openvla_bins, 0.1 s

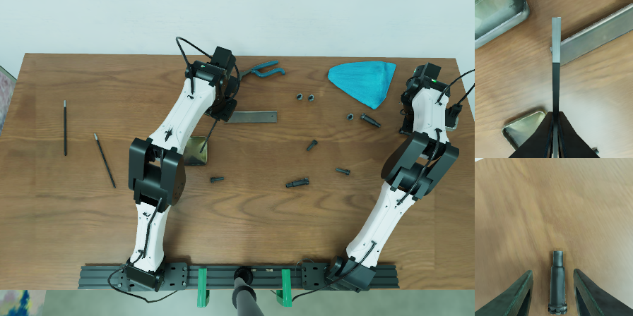R 586 -96 949, 57 37 74, -34 92 -20, 36. L -55 -133 890, 4 18 98, 90 43 -12, 4. Camera 909, 2 -34 -94

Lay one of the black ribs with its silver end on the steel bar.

128 128 128 128 128 128 100 139 130 132 125 126 114 0
